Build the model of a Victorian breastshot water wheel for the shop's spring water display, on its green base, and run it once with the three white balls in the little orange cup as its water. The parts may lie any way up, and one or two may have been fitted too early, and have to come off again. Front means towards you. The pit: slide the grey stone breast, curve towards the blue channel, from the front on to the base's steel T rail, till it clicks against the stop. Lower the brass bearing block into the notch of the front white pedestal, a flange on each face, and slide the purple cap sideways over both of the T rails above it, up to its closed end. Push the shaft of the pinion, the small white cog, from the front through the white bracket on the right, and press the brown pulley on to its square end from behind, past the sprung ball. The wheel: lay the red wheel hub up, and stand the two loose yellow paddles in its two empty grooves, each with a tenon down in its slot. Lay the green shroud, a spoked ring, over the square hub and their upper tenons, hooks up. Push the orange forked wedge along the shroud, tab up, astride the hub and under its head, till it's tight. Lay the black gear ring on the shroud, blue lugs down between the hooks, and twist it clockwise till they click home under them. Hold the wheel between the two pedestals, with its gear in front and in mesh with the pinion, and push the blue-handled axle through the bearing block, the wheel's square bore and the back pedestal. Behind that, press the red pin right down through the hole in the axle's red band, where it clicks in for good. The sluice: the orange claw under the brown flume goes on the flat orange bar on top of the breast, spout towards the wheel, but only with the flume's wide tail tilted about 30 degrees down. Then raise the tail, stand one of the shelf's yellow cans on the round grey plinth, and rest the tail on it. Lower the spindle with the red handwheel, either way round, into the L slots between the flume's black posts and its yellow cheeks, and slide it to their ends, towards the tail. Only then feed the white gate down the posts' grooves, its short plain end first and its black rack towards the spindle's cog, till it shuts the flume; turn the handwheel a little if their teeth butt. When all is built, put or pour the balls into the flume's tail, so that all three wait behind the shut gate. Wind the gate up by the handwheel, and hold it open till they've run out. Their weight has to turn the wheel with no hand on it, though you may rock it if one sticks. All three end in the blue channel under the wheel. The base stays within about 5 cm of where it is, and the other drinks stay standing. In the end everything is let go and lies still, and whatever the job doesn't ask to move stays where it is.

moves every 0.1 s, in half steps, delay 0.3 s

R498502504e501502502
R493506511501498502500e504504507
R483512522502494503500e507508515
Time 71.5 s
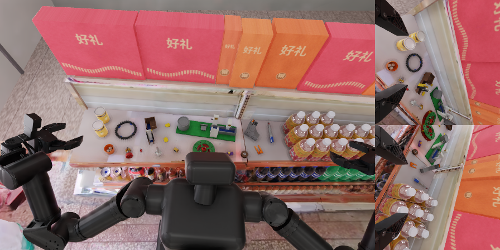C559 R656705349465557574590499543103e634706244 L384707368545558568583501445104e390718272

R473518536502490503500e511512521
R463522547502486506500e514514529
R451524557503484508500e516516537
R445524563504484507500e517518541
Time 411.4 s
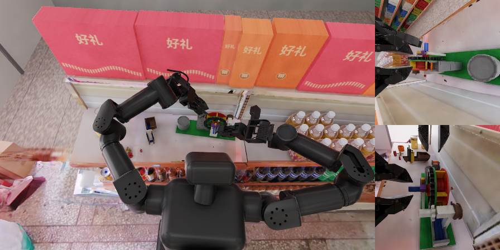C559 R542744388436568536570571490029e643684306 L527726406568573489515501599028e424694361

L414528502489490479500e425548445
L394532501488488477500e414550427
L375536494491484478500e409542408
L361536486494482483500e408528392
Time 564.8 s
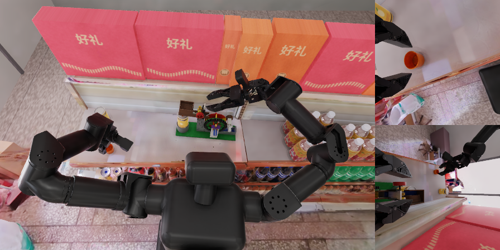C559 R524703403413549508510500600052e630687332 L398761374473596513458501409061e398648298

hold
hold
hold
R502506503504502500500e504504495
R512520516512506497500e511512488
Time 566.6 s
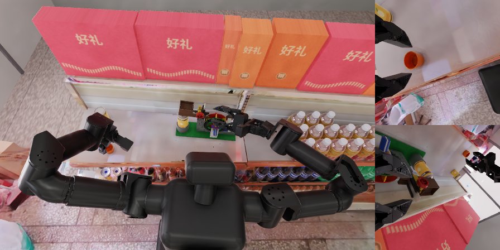C559 R532718395419528552509420559052e644699302 L398761374474596513458501409061e398648299

R480502442508488502500e503494479
R493506478e502498492
R497504492
hold
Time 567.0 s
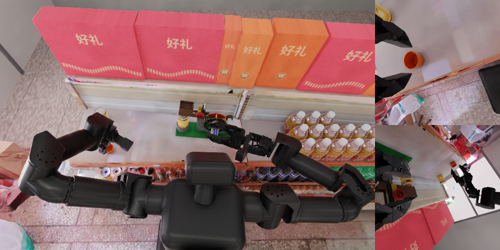C559 R525718376412519544503411545052e646697293 L398761374474596513458501409061e398648299

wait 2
R499504506503502501500e499504503
R501514528509508504500e499514513
R503526553514516508500e494528525
R505538568521522511500e491540534
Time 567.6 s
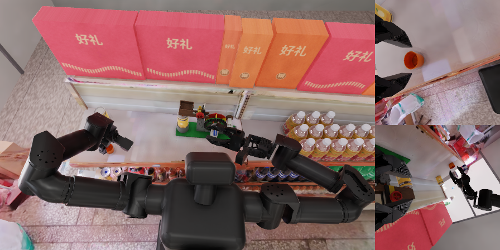C559 R524719374412518544503410544052e646697293 L398761374474596513458501409061e398648299

R503538564526522512500e487550536
R500536552530522514500e484556534
R496530535531520516500e481558531
R493526516527514513500e480554524
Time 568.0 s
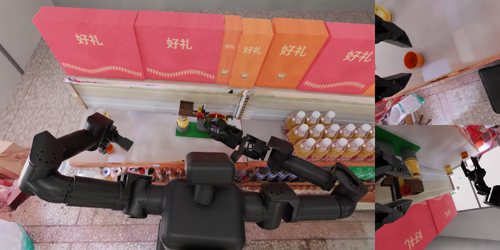C559 R525722386418505557513405527052e645703297 L398761374474596513458501409061e398648299

R494518502522510512500e484544515
R496512498513506509500e489528509
R496512498e495512503
R498508501
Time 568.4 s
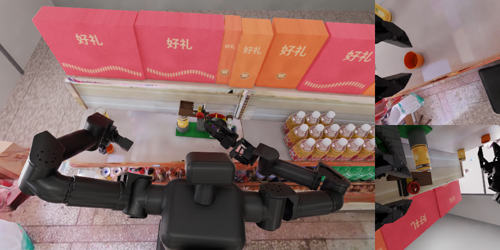C559 R525725393427481565525403500052e641713303 L398761374474596513458501409061e398648299

R498504501
hold
hold
hold
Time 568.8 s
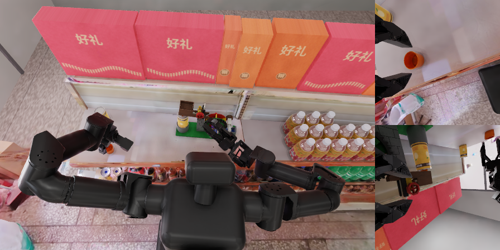C559 R525726392428477566528404497052e640716304 L398761374474596513458501409061e398648299

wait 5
R496498509501496497500
R493496516501494497500
R493490519502496499500
R492488517500496500500
R496490509
R496490509
R491494508
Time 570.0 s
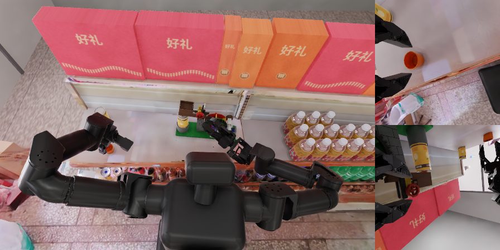C559 R523726395426479563527404499052e639717306 L398761374474596513458501409061e398648299

R489492509
R492492510
R494492509
R495494508
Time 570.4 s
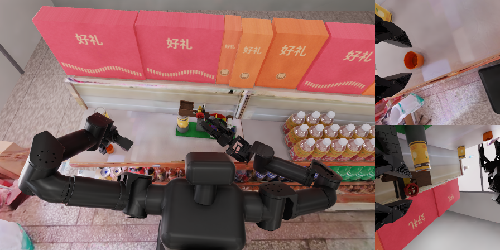C559 R521725396425479563527404499052e639718308 L398761374474596513458501409061e398648299

R495494508
R495494508
R494494506
R494494506
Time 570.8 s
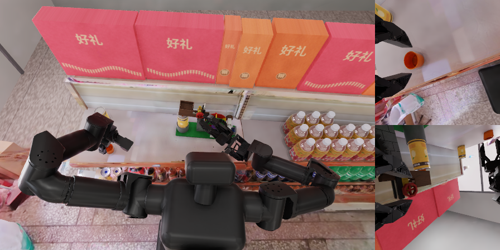C559 R520725398425479563527404499052e638719310 L398761374474596513458501409061e398648299

R495494508
R495492508
R495492508
R494492509
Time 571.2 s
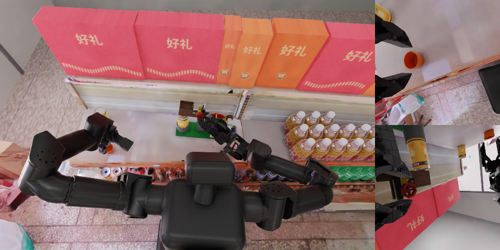C559 R519725399425479563527404499052e637719311 L398761374474596513458501409061e398648299

R494494509
R496494505
R499496503502500499474
R501496502502500499474
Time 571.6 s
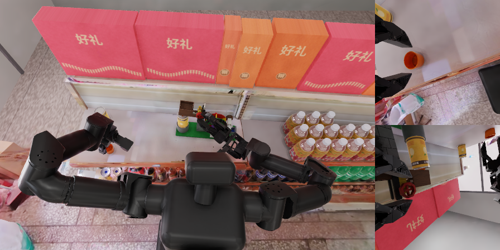C559 R517724400425479563527404499052e636720312 L398761374474596513458501409061e398648299

R501496502500500500480
R501498502500500500488
R501498502500500500488
R501500502500500500488
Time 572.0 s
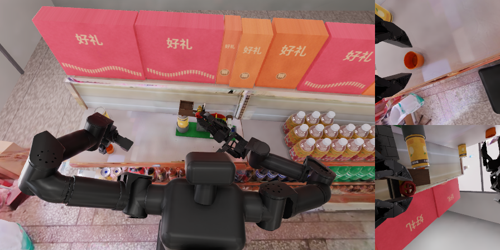C559 R517724400425478563526404498038e636720313 L398761374474596513458501409061e398648299

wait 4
R500500500499500484490
R500502500496500467490
R502502499495500463490
R500502500497500462490
R500502500497500462490
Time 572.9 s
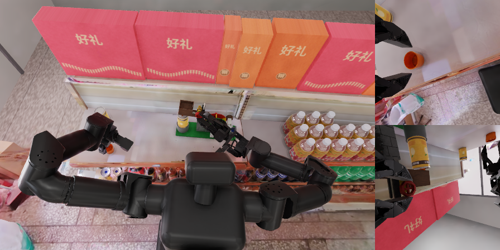C559 R517724401424485563519402499038e636718313 L398761374474596513458501409061e398648299

R502502499495500463490
R502504499495500463490
R502504499497500462490
R502504499496500460490
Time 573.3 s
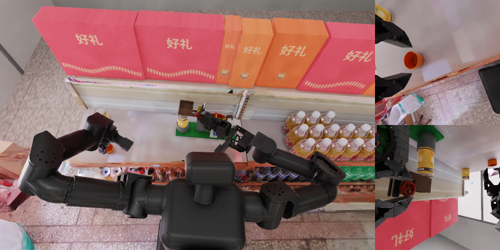C559 R517724401422508563491400502038e638712313 L398761374474596513458501409061e398648299

R502504499494500461490
R500504500495500463490
R500506500495500463490
R500506500495500463490
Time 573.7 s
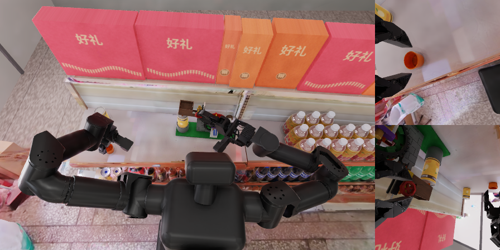C559 R517724401428531562463407504038e638707318 L398761374474596513458501409061e398648299

R502506499494500461490
R502508499494500461490
R500508500495500463490
R500508500494500461490
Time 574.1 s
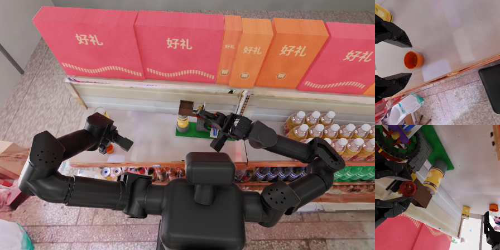C559 R517723401440551561440421507038e633702326 L398761374474596513458501409061e398648299

R502508499496500460490
R502510499496500460490
R502510499494500461490
R502510499494500461490
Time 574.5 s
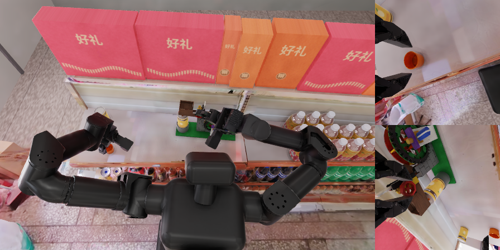C559 R517723401457567560420441509038e625695337 L398761374474596513458501409061e398648299

R502510499494500461490
R502510499494500461490
R500500500500500500490
R500500500500500500490
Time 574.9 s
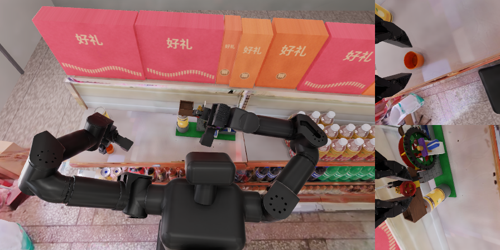C559 R517723401477578558407465511038e616687345 L398761374474596513458501409061e398648299

R506502498499500491490
R496502498
hold
hold
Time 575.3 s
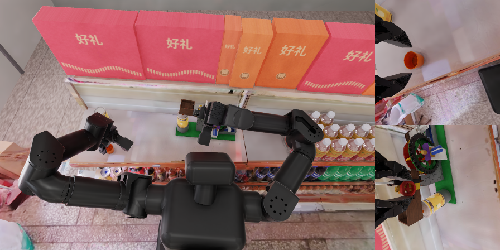C559 R518723401485581557404474511037e611684348 L398761374474596513458501409061e398648299

hold
hold
hold
hold
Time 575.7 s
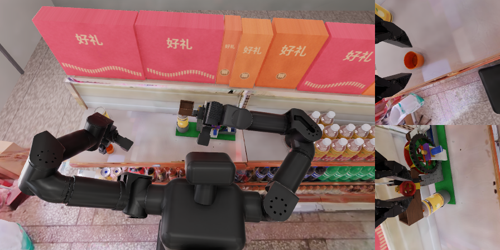C559 R517723401485581557404475511037e610683348 L398761374474596513458501409061e398648299

hold
hold
hold
hold
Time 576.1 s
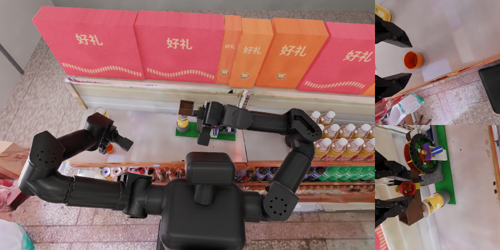C559 R517723401485581557404475511037e610683348 L398761374474596513458501409061e398648299

hold
hold
hold
hold
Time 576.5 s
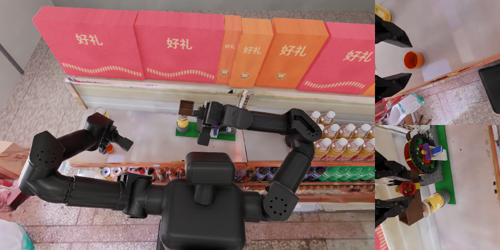C559 R517723401485581557404475511037e610683348 L398761374474596513458501409061e398648299

hold
hold
hold
hold
